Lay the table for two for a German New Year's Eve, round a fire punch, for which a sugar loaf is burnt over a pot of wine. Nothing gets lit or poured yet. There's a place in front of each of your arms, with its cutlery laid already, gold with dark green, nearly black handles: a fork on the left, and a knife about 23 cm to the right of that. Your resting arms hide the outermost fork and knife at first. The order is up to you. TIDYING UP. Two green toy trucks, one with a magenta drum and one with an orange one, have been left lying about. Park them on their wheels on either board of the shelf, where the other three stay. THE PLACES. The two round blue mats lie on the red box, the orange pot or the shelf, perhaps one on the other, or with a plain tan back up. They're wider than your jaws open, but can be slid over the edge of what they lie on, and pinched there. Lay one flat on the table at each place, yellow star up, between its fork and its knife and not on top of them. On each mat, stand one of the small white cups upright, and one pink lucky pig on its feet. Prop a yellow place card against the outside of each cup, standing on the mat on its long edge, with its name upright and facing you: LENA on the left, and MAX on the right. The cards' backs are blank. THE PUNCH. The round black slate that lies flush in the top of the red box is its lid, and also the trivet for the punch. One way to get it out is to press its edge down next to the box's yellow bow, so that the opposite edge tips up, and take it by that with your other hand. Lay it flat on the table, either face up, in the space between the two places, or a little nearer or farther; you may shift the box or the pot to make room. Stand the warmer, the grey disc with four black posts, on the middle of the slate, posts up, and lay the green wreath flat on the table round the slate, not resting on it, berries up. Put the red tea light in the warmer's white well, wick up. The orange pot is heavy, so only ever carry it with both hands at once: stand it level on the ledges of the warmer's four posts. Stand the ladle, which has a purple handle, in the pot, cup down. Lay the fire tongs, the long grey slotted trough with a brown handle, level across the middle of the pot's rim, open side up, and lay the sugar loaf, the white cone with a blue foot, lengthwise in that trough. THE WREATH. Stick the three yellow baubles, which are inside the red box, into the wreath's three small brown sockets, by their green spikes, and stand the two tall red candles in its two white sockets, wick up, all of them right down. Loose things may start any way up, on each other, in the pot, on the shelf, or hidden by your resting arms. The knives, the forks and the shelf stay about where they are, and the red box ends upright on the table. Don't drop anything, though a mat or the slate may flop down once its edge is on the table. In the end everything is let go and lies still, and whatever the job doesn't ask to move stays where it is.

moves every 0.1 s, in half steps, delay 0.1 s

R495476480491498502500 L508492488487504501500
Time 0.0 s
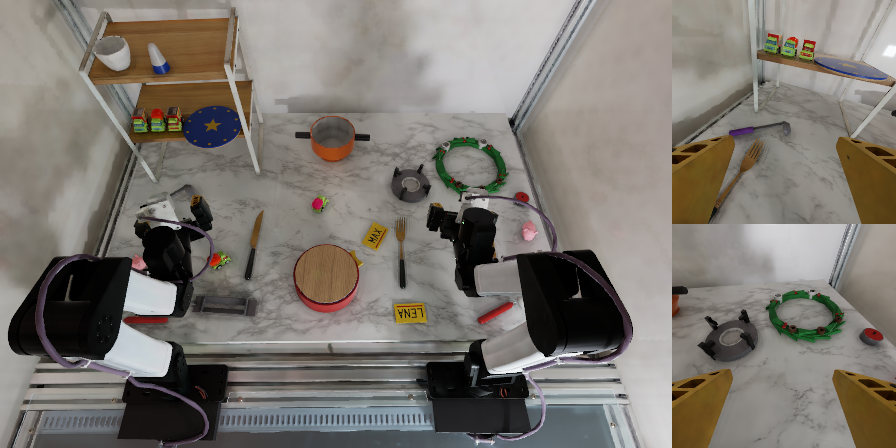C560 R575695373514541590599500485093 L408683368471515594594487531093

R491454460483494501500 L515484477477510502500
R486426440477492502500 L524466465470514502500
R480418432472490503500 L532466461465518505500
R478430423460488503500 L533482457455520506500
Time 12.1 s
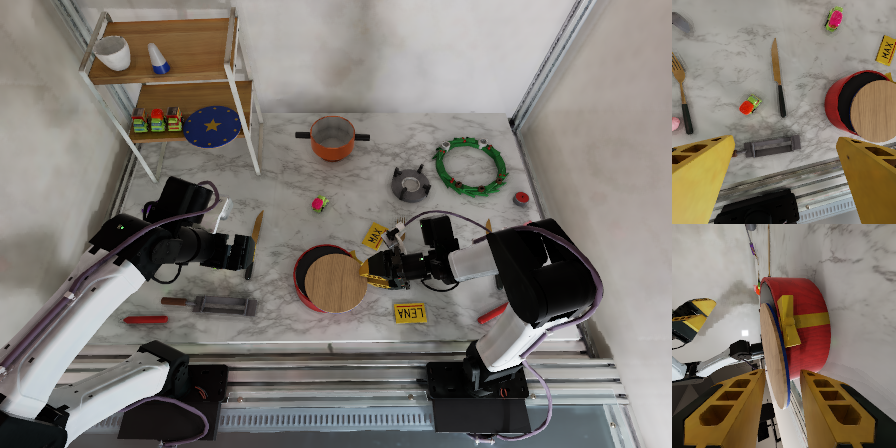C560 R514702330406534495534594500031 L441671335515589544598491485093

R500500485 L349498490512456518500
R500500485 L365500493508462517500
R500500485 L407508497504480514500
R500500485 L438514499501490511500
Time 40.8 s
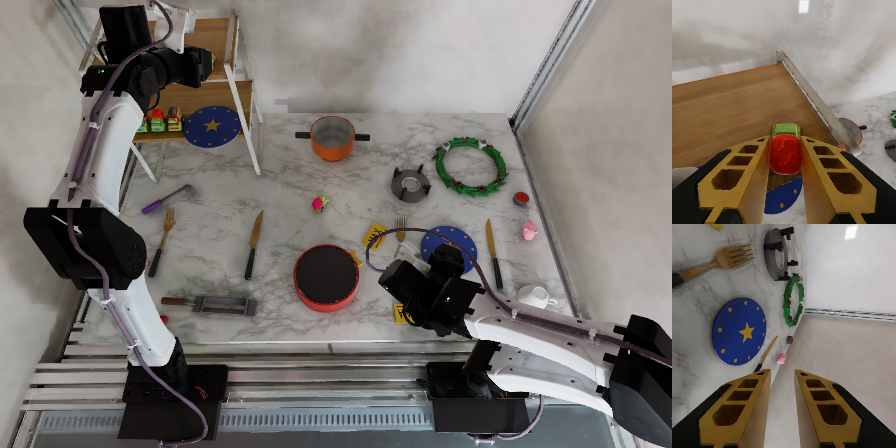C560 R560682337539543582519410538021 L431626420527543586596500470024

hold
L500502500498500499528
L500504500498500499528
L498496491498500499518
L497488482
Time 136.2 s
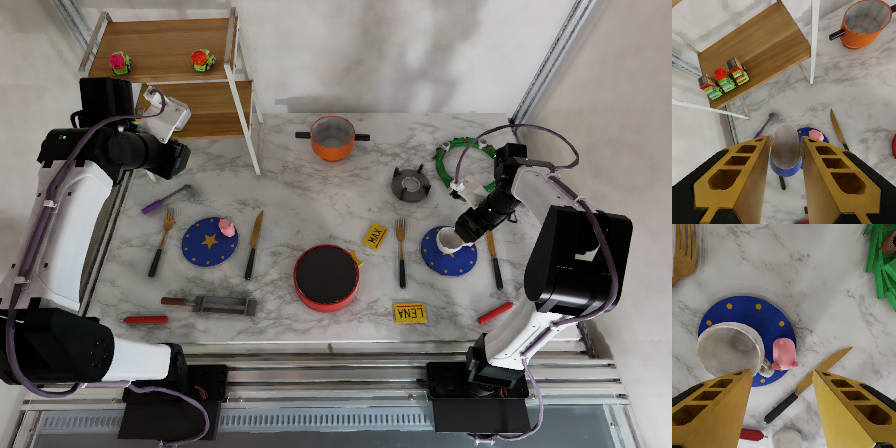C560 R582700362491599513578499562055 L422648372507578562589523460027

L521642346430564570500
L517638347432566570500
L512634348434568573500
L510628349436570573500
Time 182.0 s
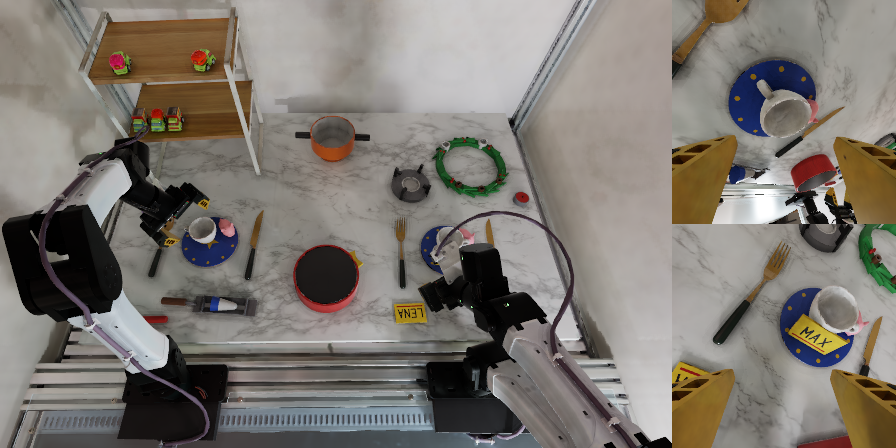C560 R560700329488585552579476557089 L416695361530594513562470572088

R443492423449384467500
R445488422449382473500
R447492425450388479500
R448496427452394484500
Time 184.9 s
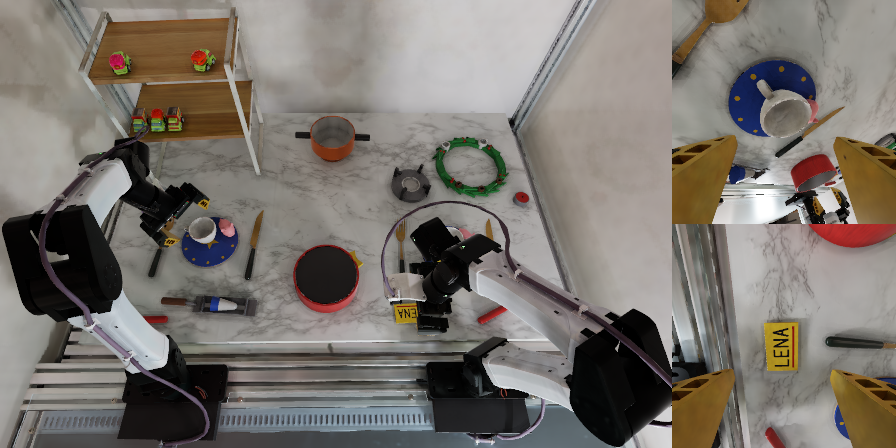C560 R545703315483598499498501600088 L416695361530594513562470572088

R491548502504498501488
R492556498502500501488
R494554500502502501492
R493550504
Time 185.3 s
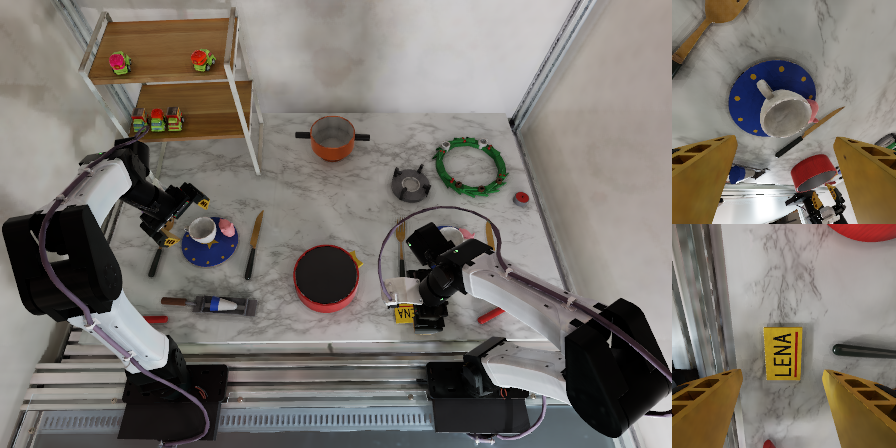C560 R544708315483599498496501600073 L416695361530594513562470572088

R493544504
R496540501504500501500
R498530501
R500522500
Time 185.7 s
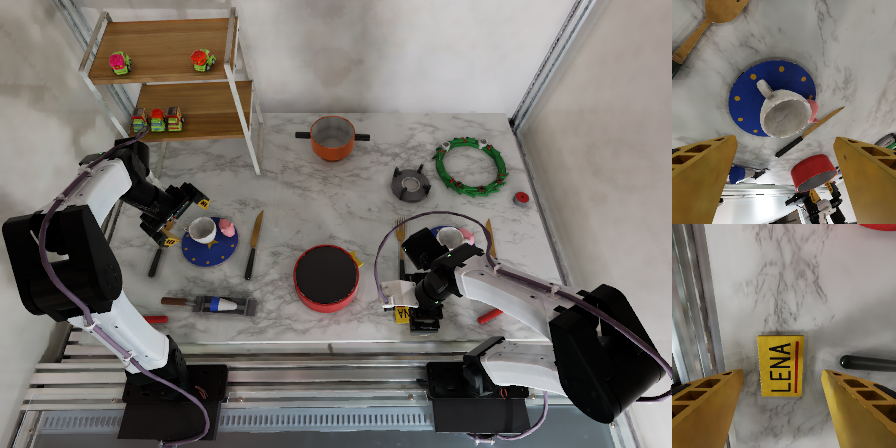C560 R543712315483598498496501600072 L416695361530594513562470572088

R501516498
R504516495
R504516493
R504516493
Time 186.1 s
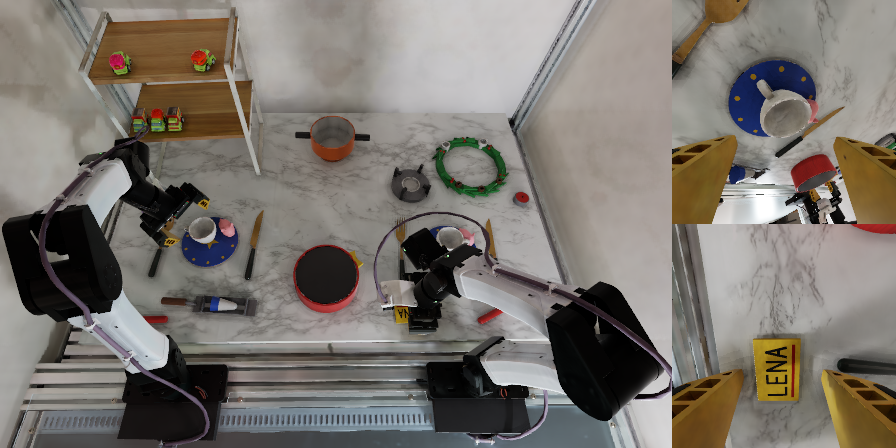C560 R543713316482598499496500600072 L416695361530594513562470572088

R504512493
R502508499
R502504501
hold
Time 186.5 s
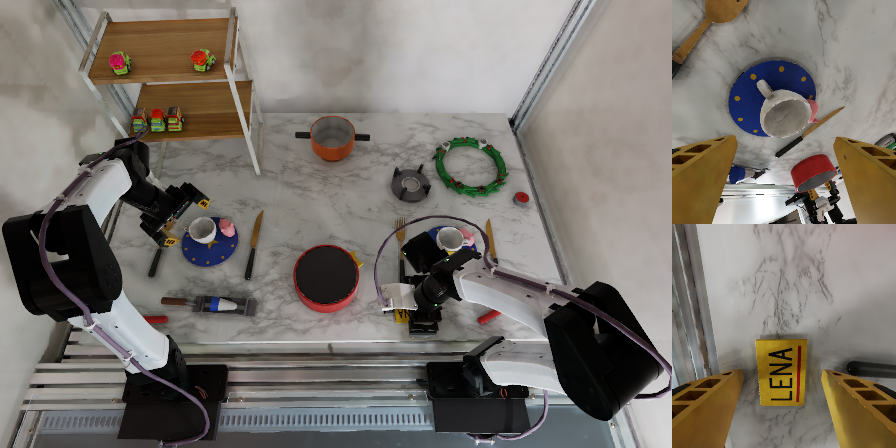C560 R543715315482598499496500600072 L416695361530594513562470572088

hold
hold
hold
R502500499500500500494
R502500499500500500494
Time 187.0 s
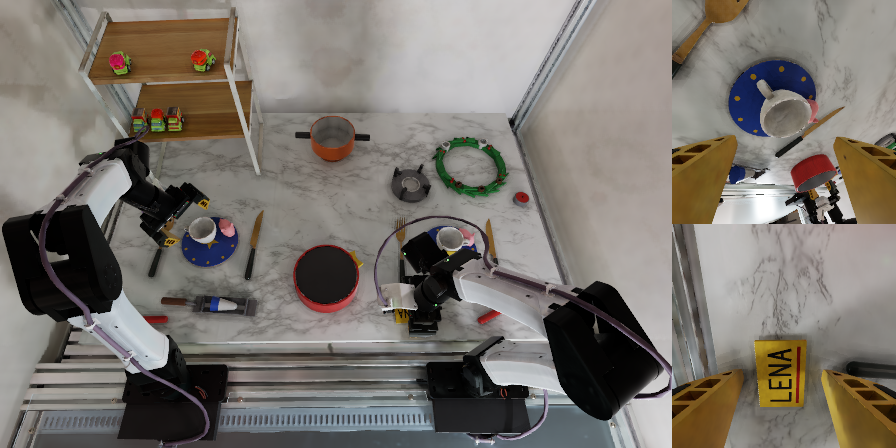C560 R543715315482598499496500600071 L416695361530594513562470572088

R502500501500500500488
R502500501500500500488
R499498502500500500488
R500500500500500500488
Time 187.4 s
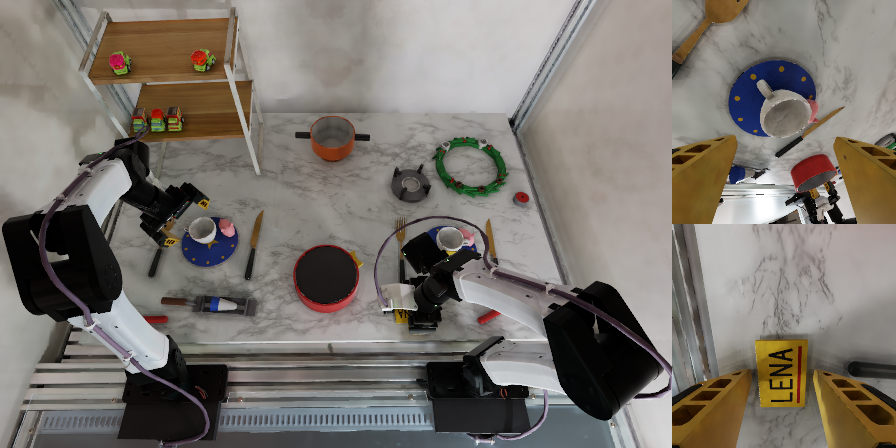C560 R543715315482598499496500600055 L416695361530594513562470572088

R500500500500500500488
R500498500500500500488
R500500500500500500488
R500500500500500500488
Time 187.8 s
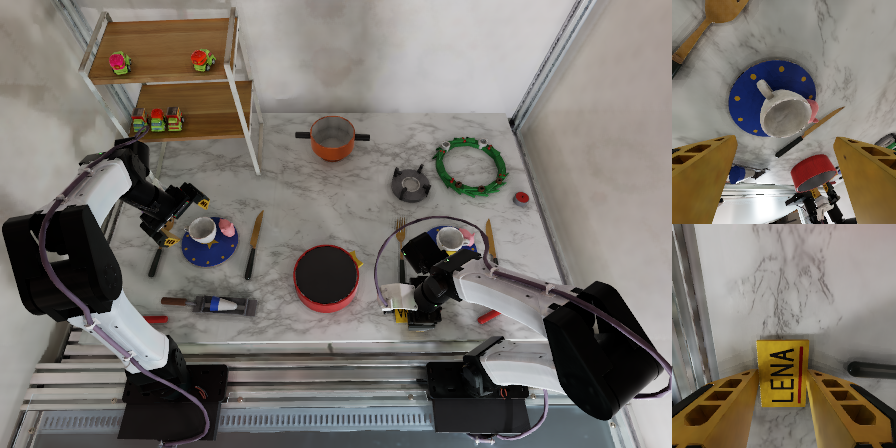C560 R543715315482598499496500600043 L416695361530594513562470572088

R500500500500500500494
R500500500500500500494
R502500499500500500494
R502500499498500499504
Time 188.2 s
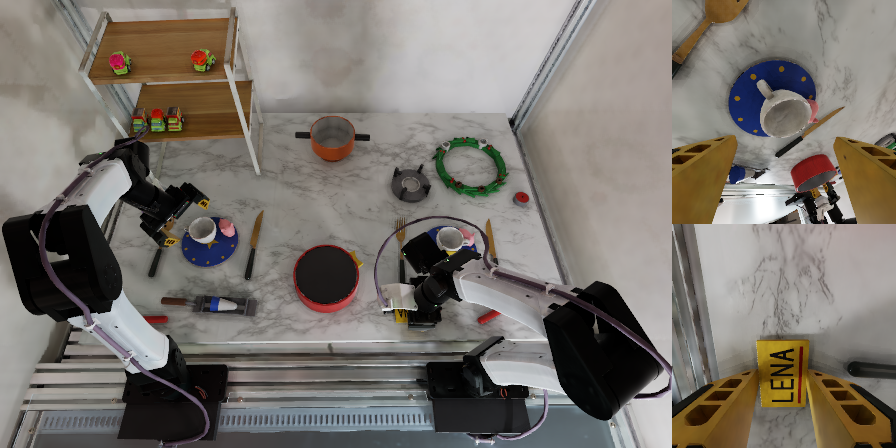C560 R543715315482598499496500600043 L416695361530594513562470572088

R501474498
R498448499502500501500
R500450500
R499460504
R502480499
R503486497
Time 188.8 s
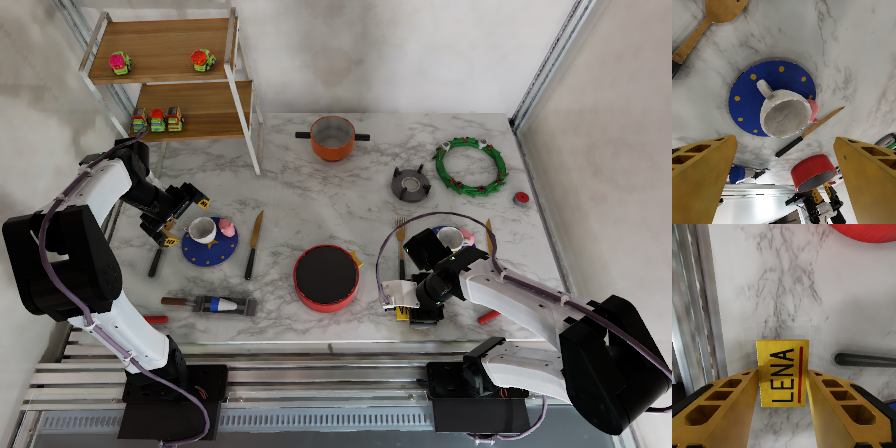C560 R543710315481598501496498600043 L416695361530594513562470572088

R499486502
R499486504
R498488506
R499490504
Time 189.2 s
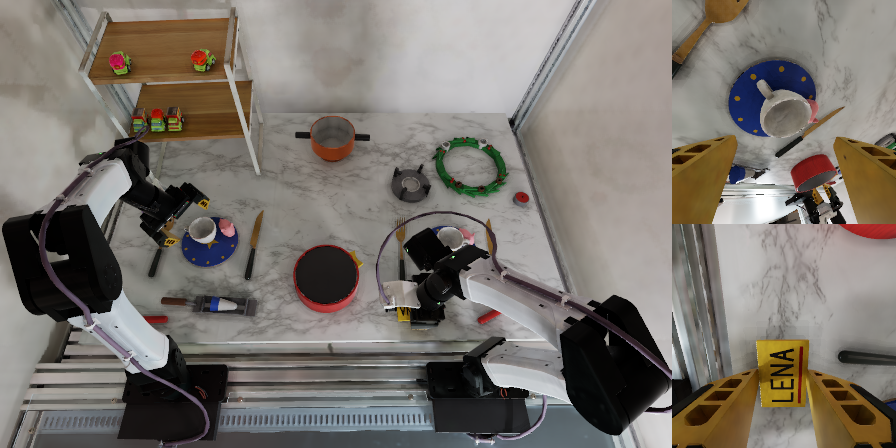C560 R544710314482598500496500600043 L416695361530594513562470572088

R499494502
R498496501
hold
hold
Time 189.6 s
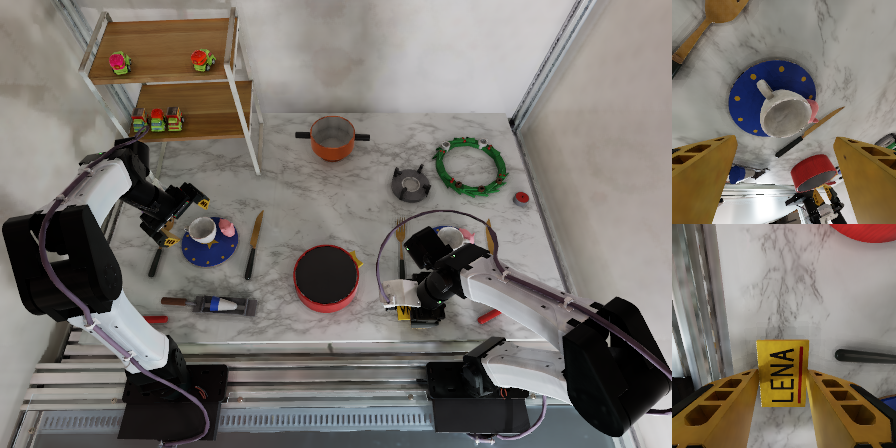C560 R544709315482598500497500600043 L416695361530594513562470572088

hold
R475470530522526510500 L530482483
R450440560545554519500 L559466469499498504500
R429418575558576537500 L593436460504500507500
R420412583562592553500 L611406461512502510500
R417410587555598570500 L615392462516500509500
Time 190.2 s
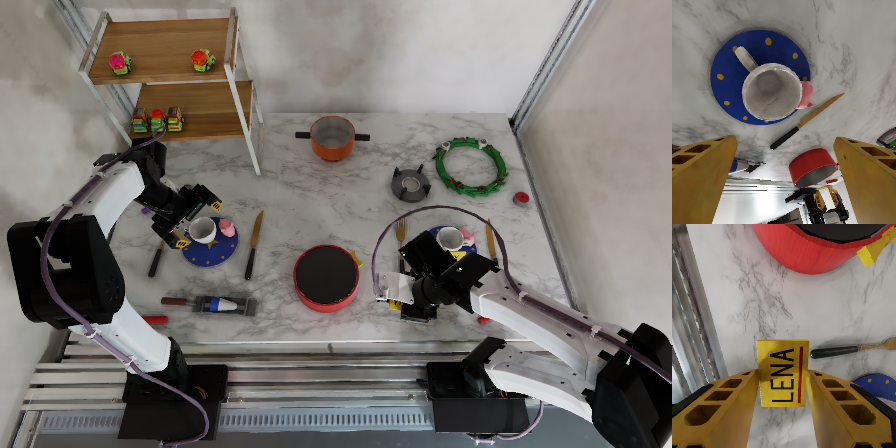C560 R537700319476595522517482597043 L426691358529595513565470570088

R417410587547598582500 L611396459515496506500
R420410585539592596500 L611398461514494502500
R419402587536586608500 L611390469518492501500
R420390585532578621500 L611380475522492496500
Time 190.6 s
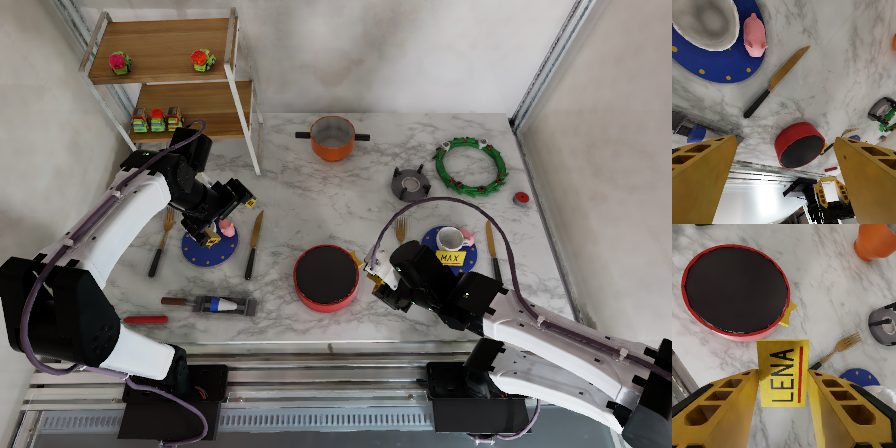C560 R525689327462576553561477576043 L448677352529594519570466563088

R416380582529570631500 L611374475523492492500
R417372578525560638500 L610376473522492488500
R421370573522550643500 L611378469521492483500
R427368567516540648500 L609382469520492481500
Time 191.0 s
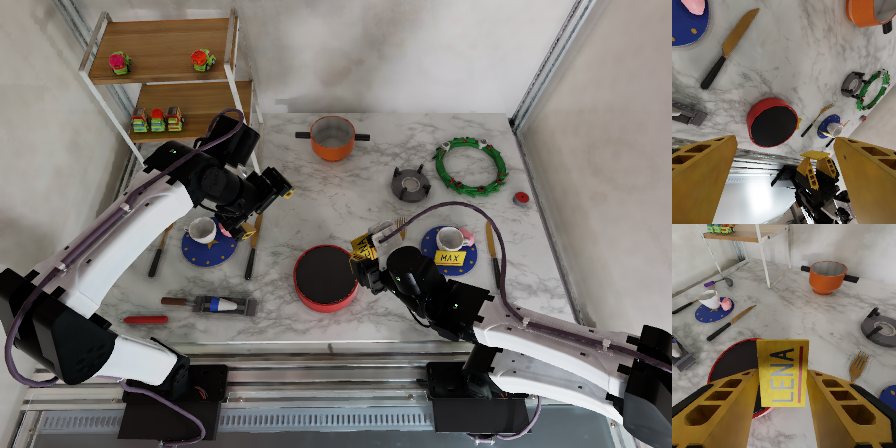C560 R513678337451546574586511550043 L470661348534590527570456556088

R436366559513532651500 L606386472517494478500
R442370550510524646500 L586424491514492481500
R451378542509516638500 L569468507508492488500
R467396528511510609500 L542508520504492495500
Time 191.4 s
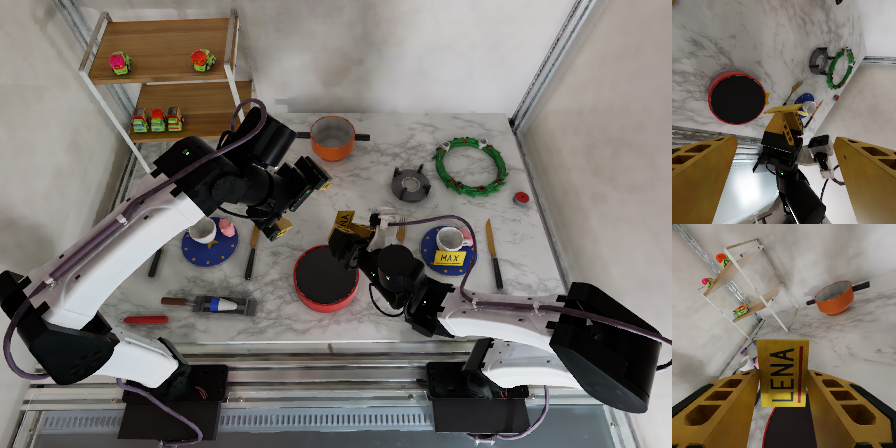C560 R501669347447514583570563534043 L489647342544584532566445551088

R478404519511506584500 L534514528505492495500
R489410509514504562500 L521498527510494494500
R495428503515502544500 L515494521510496494500
R500448500513502529500 L512494516509498496500
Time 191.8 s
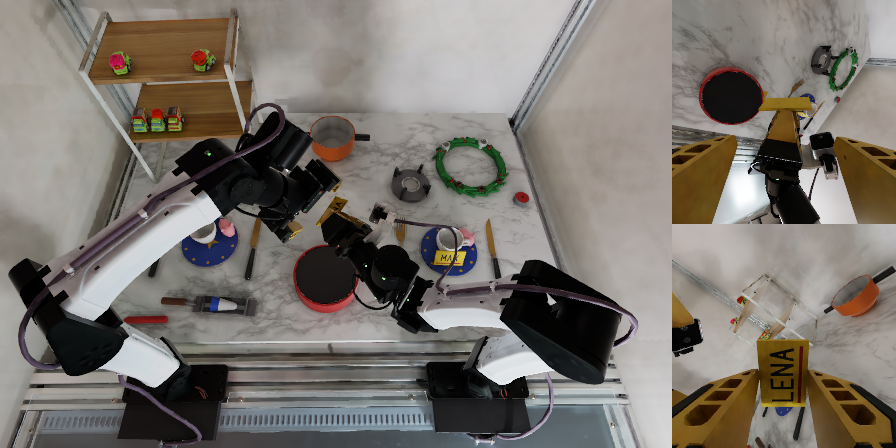C560 R498663350447500585552579532043 L491649344544584532565446553088

R501462498511502520500 L511494513509498496500
R501468498510502515500 L509496513507498498500
R501470498510502515500 L509496513507498498500
R501472498509500513500 L507494510507498498500
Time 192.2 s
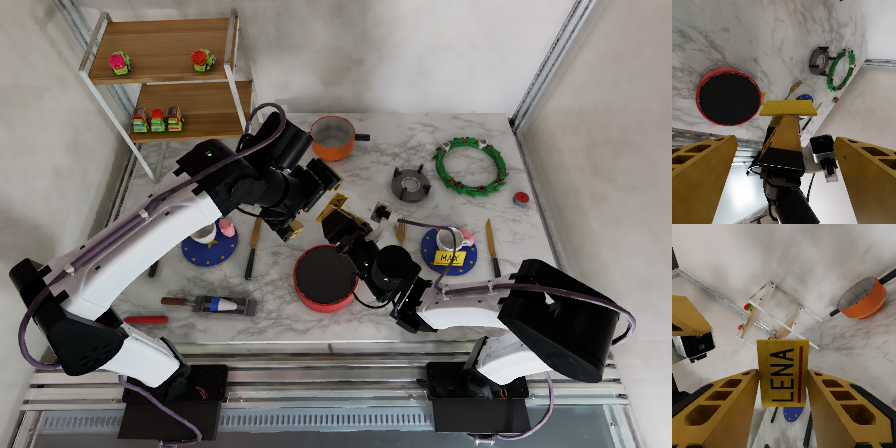C560 R498660350448496585548581533043 L492649344544583534565445553088

R501474498507500510500 L506496508
R502476499506500510500 L503498503
R502484499505500505500
R501490498
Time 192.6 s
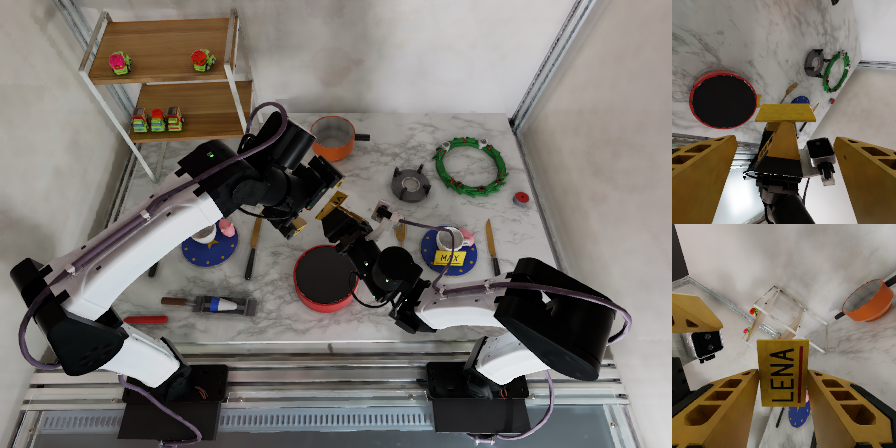C560 R498658350449491585544582535043 L493649345545582536564443552088

R501496498
hold
hold
hold
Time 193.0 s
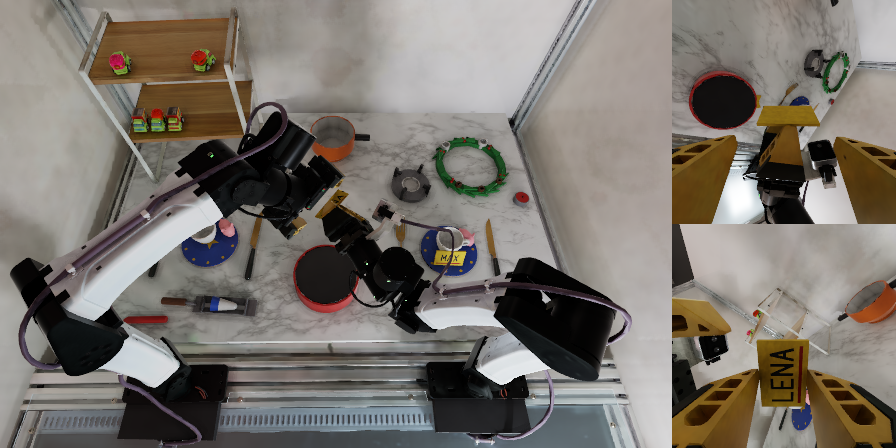C560 R498657350449489585543583536043 L493649346544582536564443552088

L513522512
L528542525499500498500
L532550528
L532544528
L525524522
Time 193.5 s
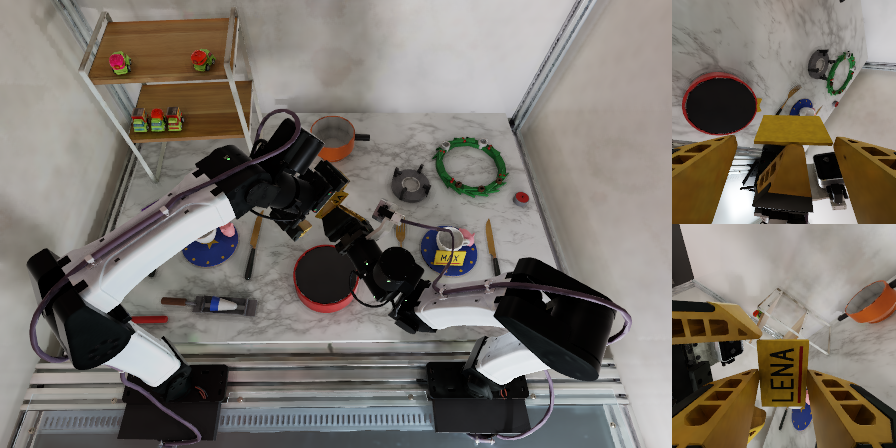C560 R498657350449489585543583536043 L495656348543583535564445553088

L522514517
L516508511
L511506505
L509502505
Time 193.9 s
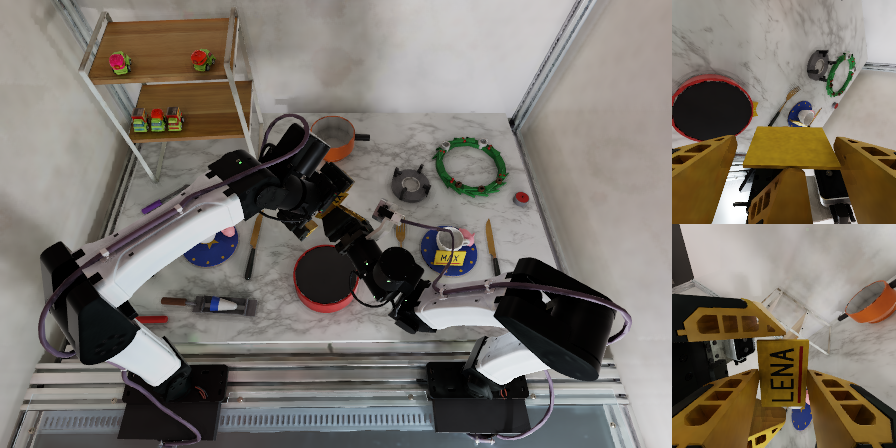C560 R498657350449489585543583536043 L498659350544582536563443552088

L508500502
L506502502
L504502501
L504500499
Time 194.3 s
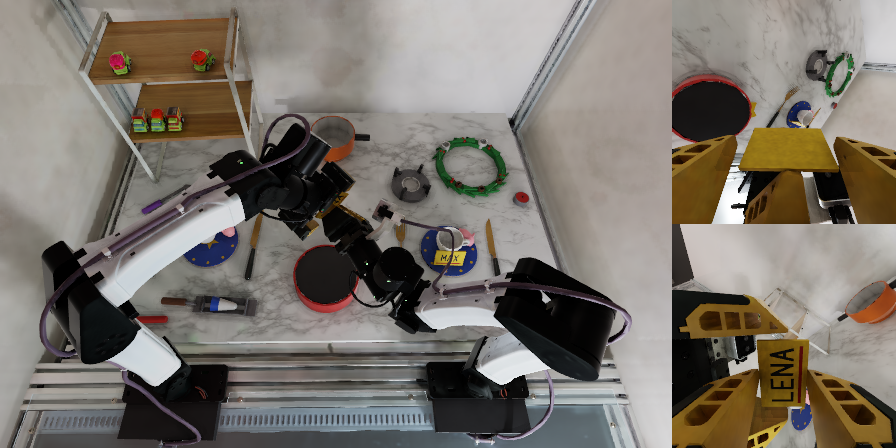C560 R498657350449489585543583536043 L498659351545582536563442552088

hold
hold
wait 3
L502498501500500500494
L502498501500500500494
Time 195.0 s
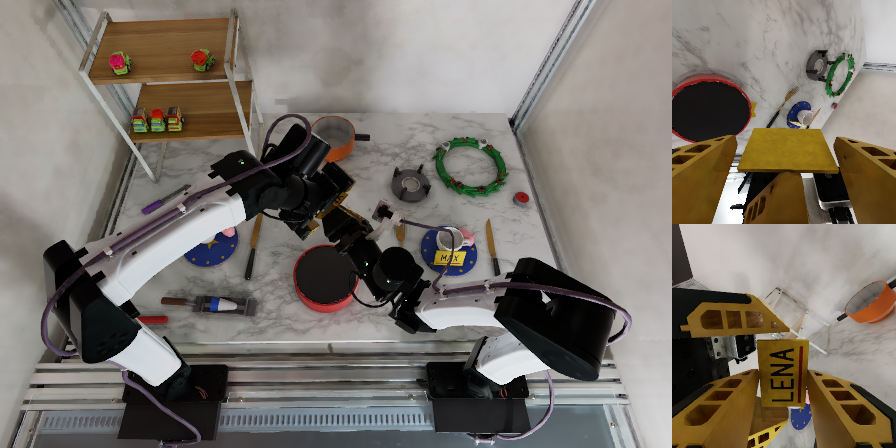C560 R498657350449490585544582536043 L498659351544582536563443552087

L502498501500500500488
L500496500500500500488
L499494502500500500488
L500494500500500500488
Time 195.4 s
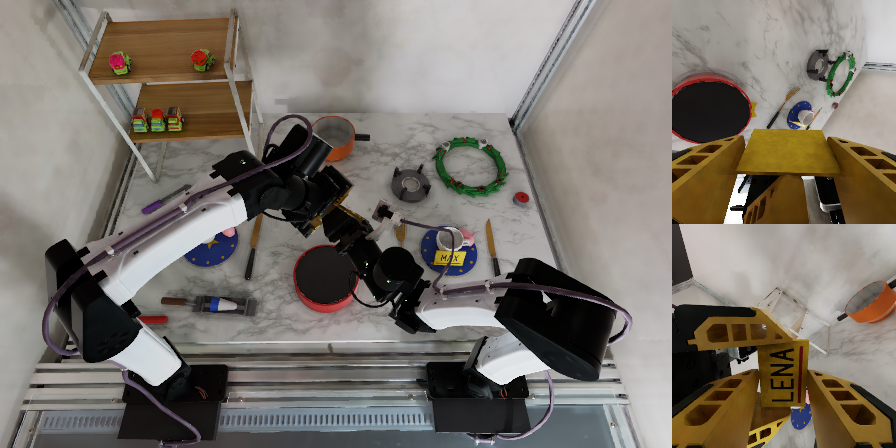C560 R498657350448490585544582536043 L498659351544582536563443552071

L500496500500500500488
L498494499500500500488
L498496499500500500494
L498496499500500500494
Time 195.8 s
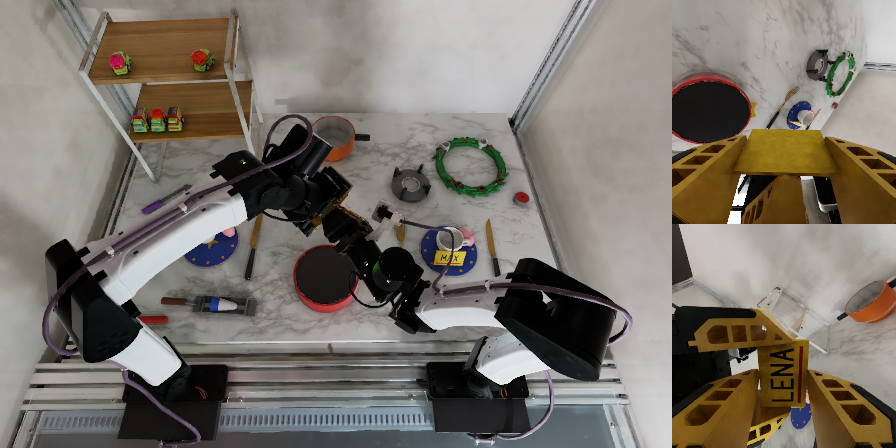C560 R497657350448490585544582536043 L499659351544582536563443552068

L498496499500500500494
L498496499500500500504
hold
hold
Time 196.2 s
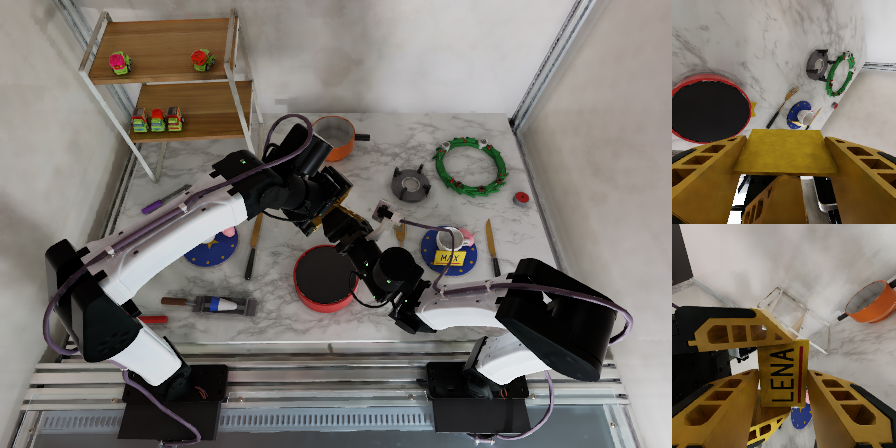C560 R498657350448490585543582536043 L499659351544582536563443552068

hold
R499502502500500500514
R499502502500500500513
R509502490499500502509
R517504478 L498504499
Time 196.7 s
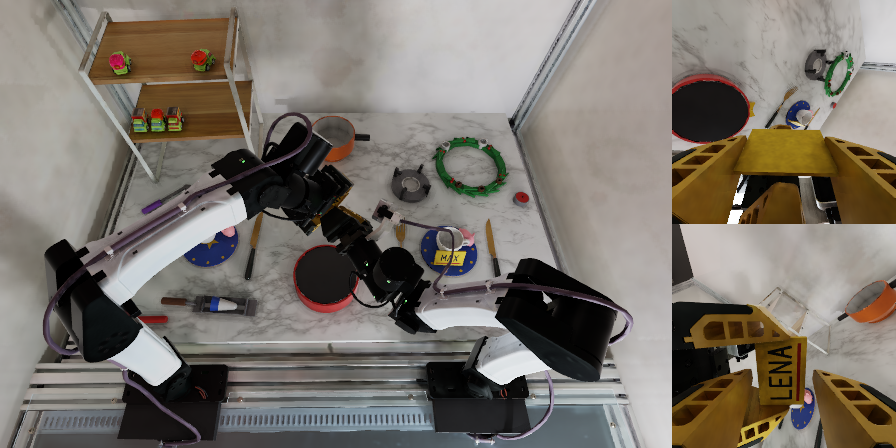C560 R498657349448490585544582536055 L499658351545582536563442552068

R520502473 L496504499
R518498472 L496504499
R515496475 L496504499
R515498477 L498504499
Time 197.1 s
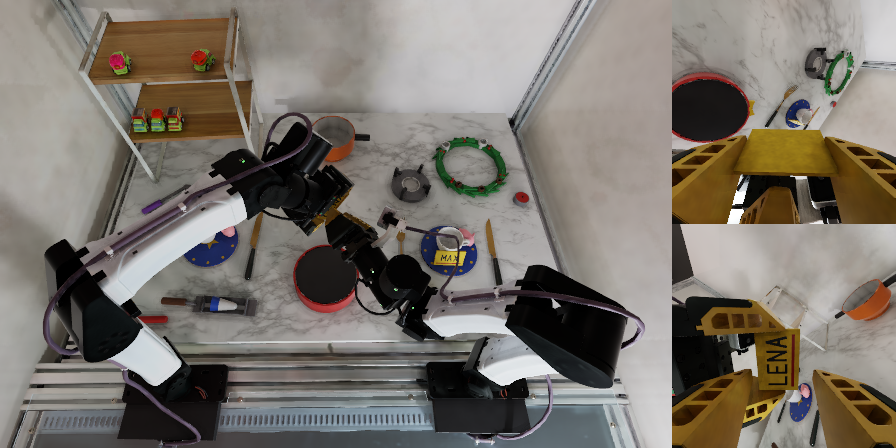C560 R500658346448491585544582536055 L499658350545582536563442552068

R517496476 L496504499
R519494476501504502500 L496506499499502504500
R523496469502506499500 L454520495501506519500
R529500463504506495500 L413534492501512534500
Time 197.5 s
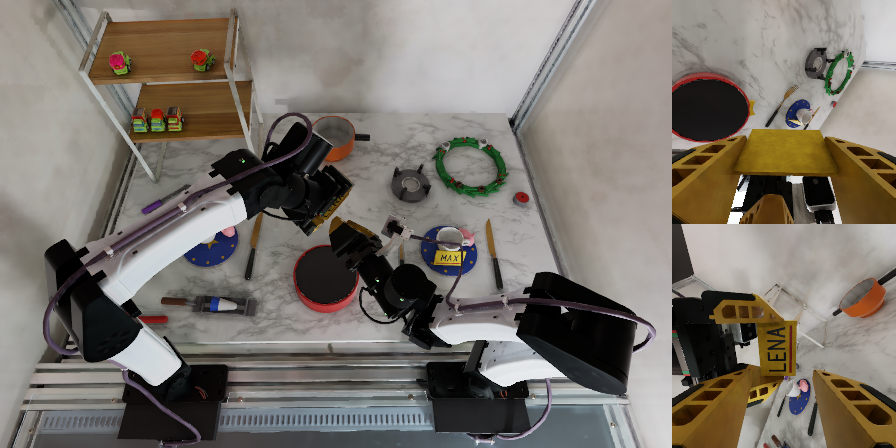C560 R502659342447491585544582536055 L499659350545582535563443552068

R540520461501510482500 L376558492498522549500
R552536465496512470500 L349572490496528559500
R567540475494520455500 L340578486491536562500
R579544485493524444500 L339582481485544560500
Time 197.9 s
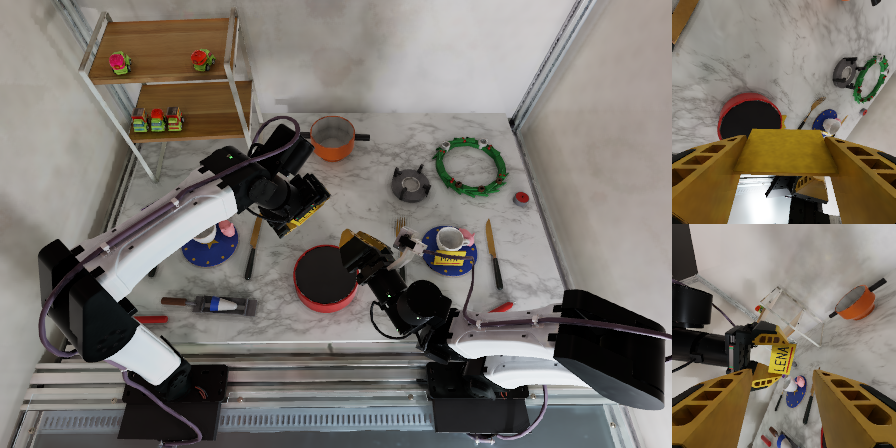C560 R509658335449492586549579536055 L480669351528592528579462548068

R587548494490528433500 L339584481478548554500
R592562499485530423500 L341584482474552549500
R594570500476528416500 L341588480465556542500
R596562498472528415500 L344596477456558537500
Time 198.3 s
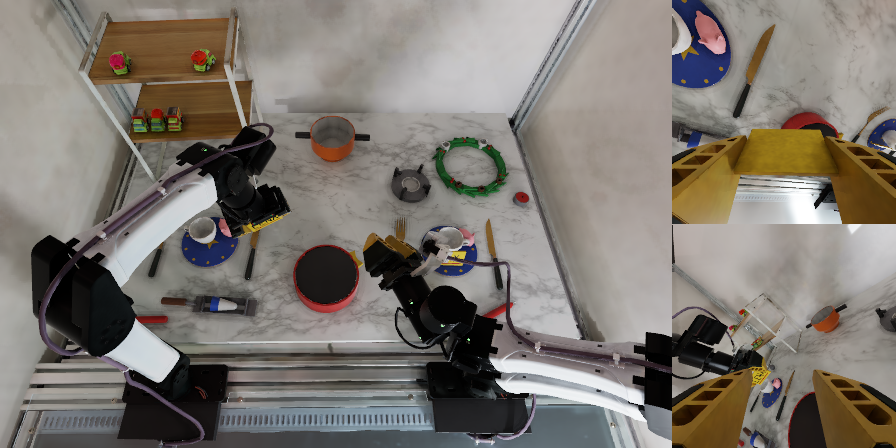C560 R521659333459502591567568529055 L459678352513598518591481537068

R605548497467526418500 L346602473448560529500
R618546496463526417500 L345602466444562521500
R637550493451526415500 L352592464445558511500
R651552487443524415500 L363582463447554504500
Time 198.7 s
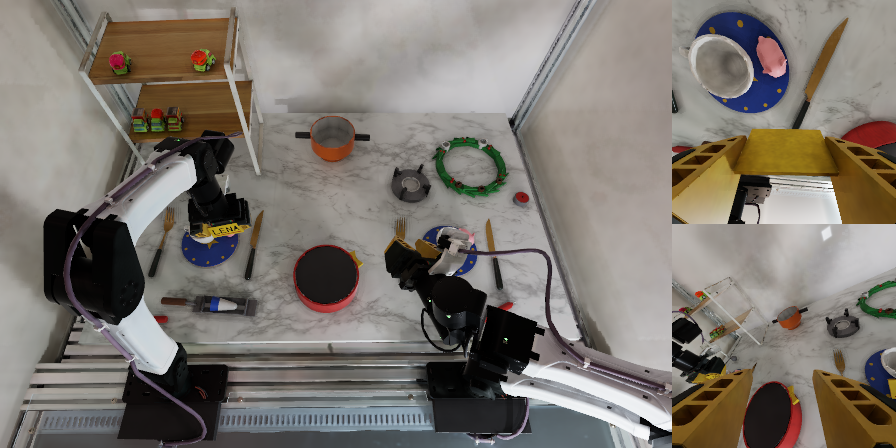C560 R535661333474524593587547512055 L435692353503600496598498519069

R645546481437516428500 L403572468457544498500
R628544474435508442500 L437560480470534498500
R604540471439500458500 L472544490482524499500
R583534472442494469500 L487536496488516499500
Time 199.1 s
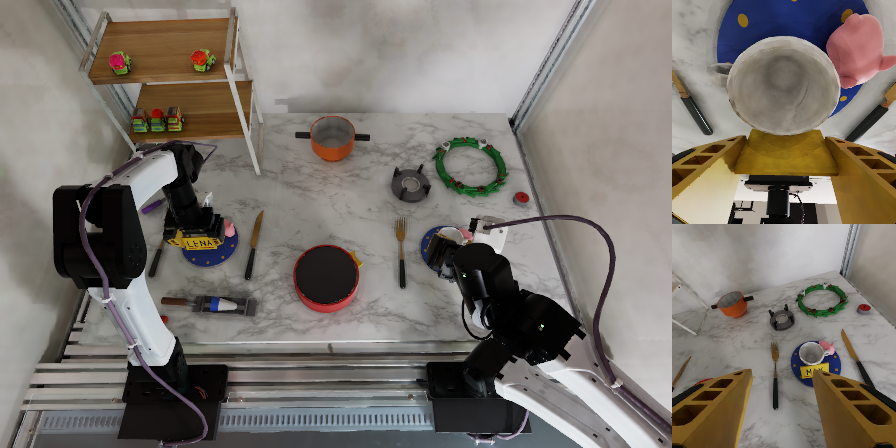C560 R560664334502551586597518487055 L420704351501597477600500504069

R565530475445490480500 L494524500492510500500
R558524477448490487500 L494516500496508501500
R555516480452490495500 L494508500496506501500
R559510483454492501500 L494506498498504501500
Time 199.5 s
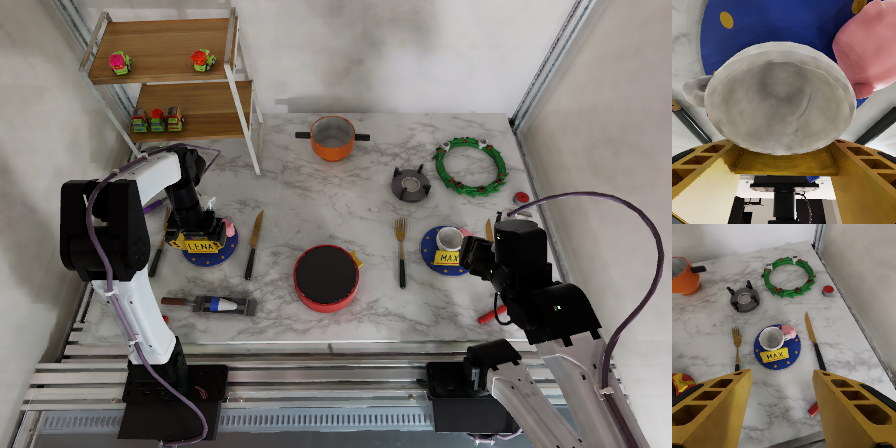C560 R575667332514570570597504477055 L420707351501597474600499500069

R548506486463492504500 L495506496496504501500
R532504490471490506500 L493506496496504501500
R505502491481486507500 L493506496495504503500
R491496493490488506500 L495504496
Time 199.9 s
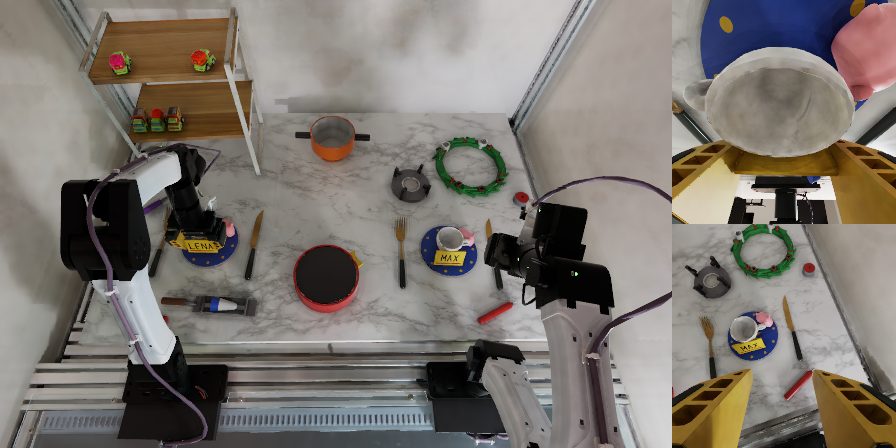C560 R586669331517581556596499472055 L419708351500597474600499499069

R489492495495490505500 L495502496
R491490495497494503500 L497498495
R493490496 L499498496
R495490496 L499498496
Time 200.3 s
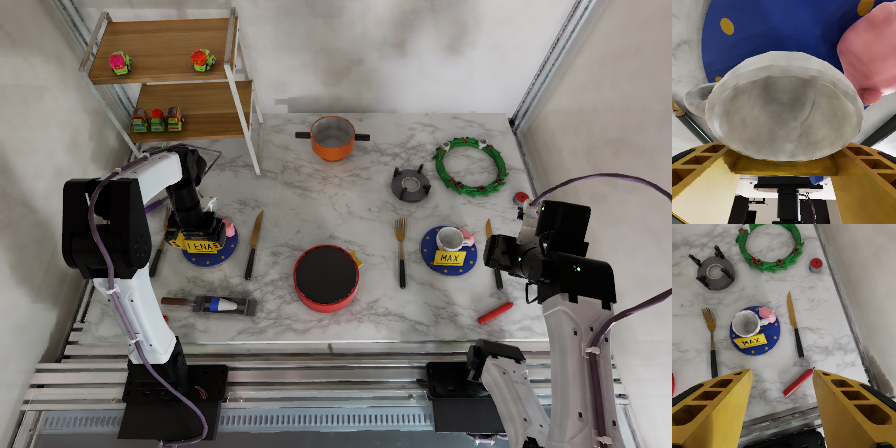C560 R586670330514583554597499477055 L419708351499596474600500498069

R496492499 L499498496
R498498499 L500498494
R499502498 L500498494
L500498494
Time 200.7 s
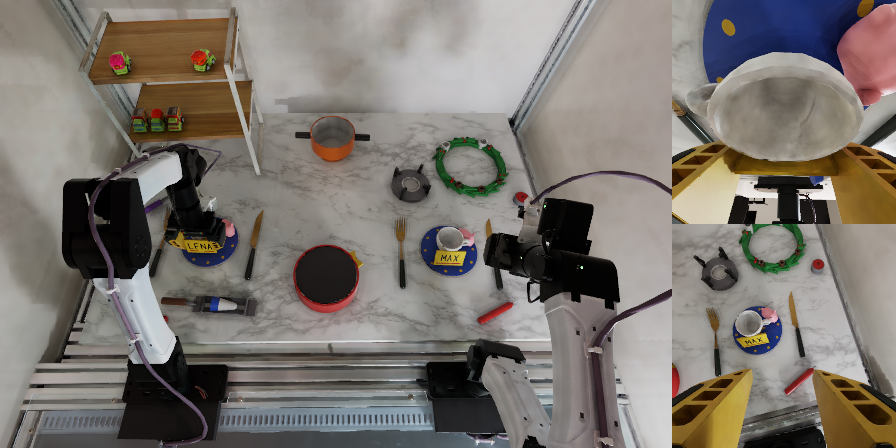C560 R585668330513583554598500478055 L419708351499596474600500497069

L502500494
L502500494
L501500496
L499506502499500498500
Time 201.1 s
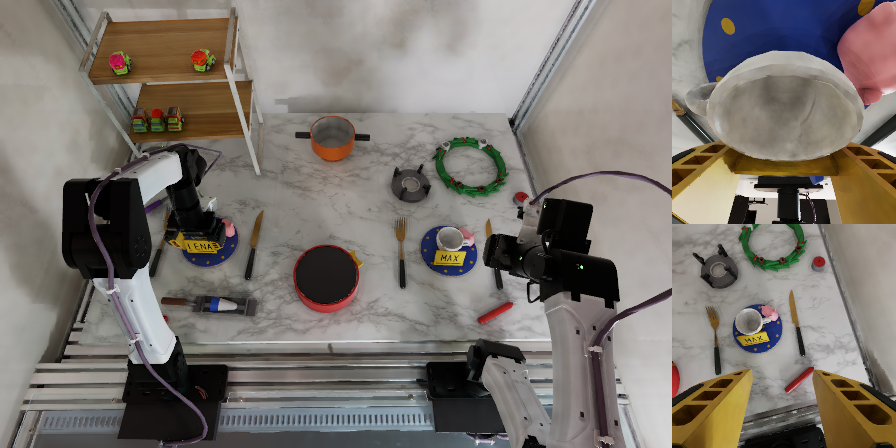C560 R585669330512584553598500478055 L419708351499596473600500497069

L497514510499502498500
L497516512
L501514513
L502508509
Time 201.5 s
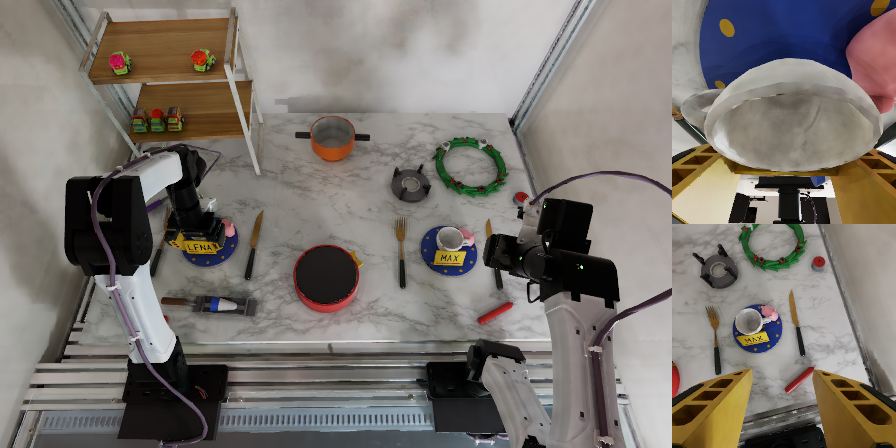C560 R585669330512584553598500478055 L418710351499596471600500497069

L503504511
L504504509
L503504511
L504504509
L504504509
L502504509
L504502509
L502502509
L502502509
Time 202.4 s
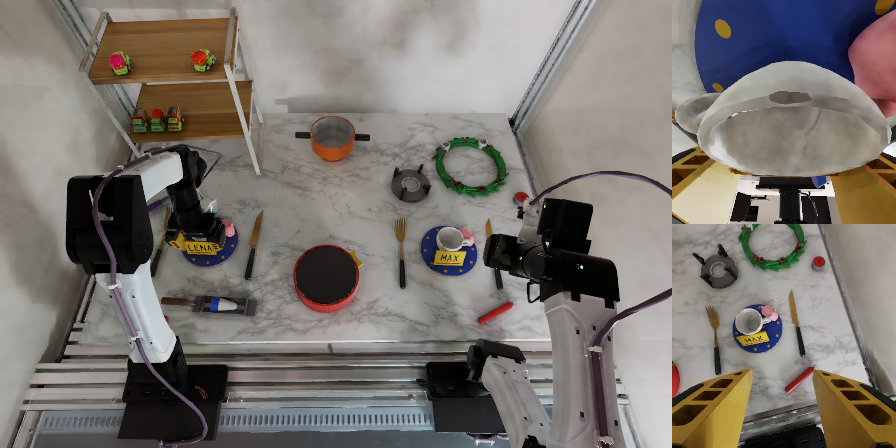C560 R585669330512584553598500478055 L418710351499596471600500497069

L502502509
L500502506
L501500504
hold
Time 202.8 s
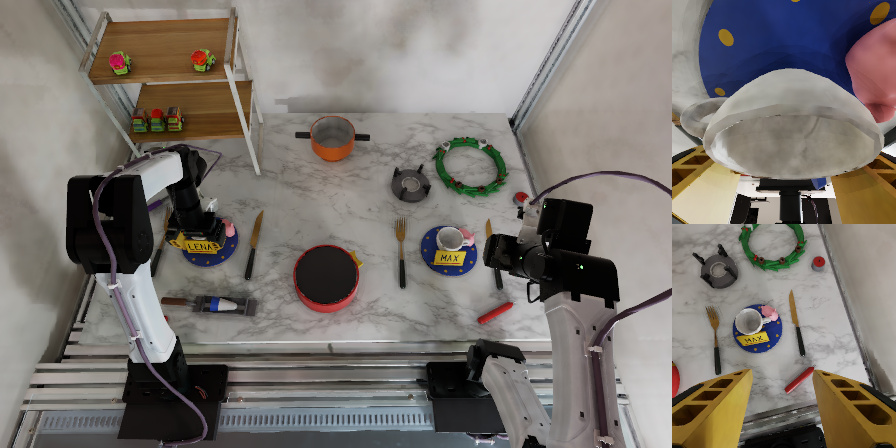C560 R585669330512584553598500478055 L418711352499596472600500496069

hold
R472512511496500507494 L501500502502500501522
R442522521490500512494 L500500500502500501522
R396534543484494520500 L501480496498500499514
R373540559481494524500 L502460492
